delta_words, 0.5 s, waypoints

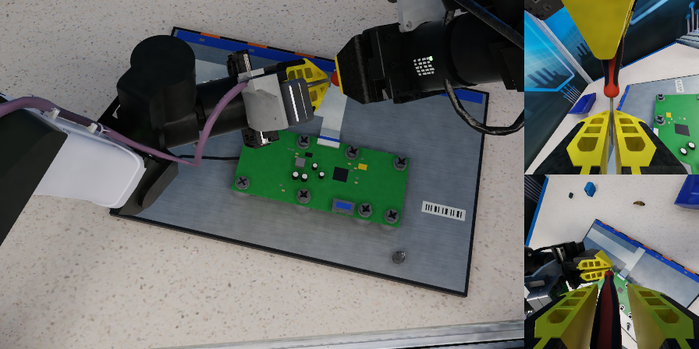R 114 519 321, -44 82 37, 88 29 38, 37. L 70 582 341, 94 10 33, 24 51 -83, 3. Camera 711, 2 93 37, 100 -2 0

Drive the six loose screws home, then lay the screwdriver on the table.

R left 1 up 1 near 4 tipnear 1 close 1 L right 0 close 3
